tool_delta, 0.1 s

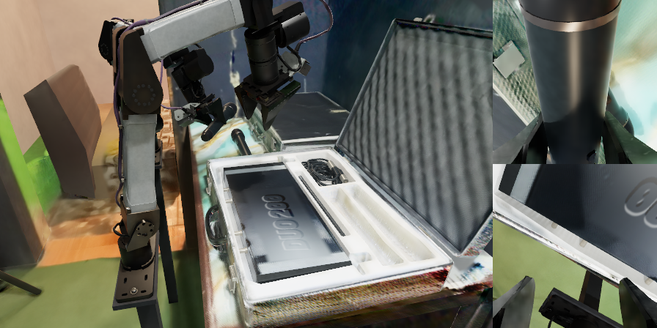R 29 264 713, 17 92 36, 64 17 -75, 57. L -90 375 966, 47 87 -13, -84 49 25, 35. Camera 529, 0 47 88, 100 0 0

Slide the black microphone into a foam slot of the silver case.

R514476514511497490499 L521457496521499516483
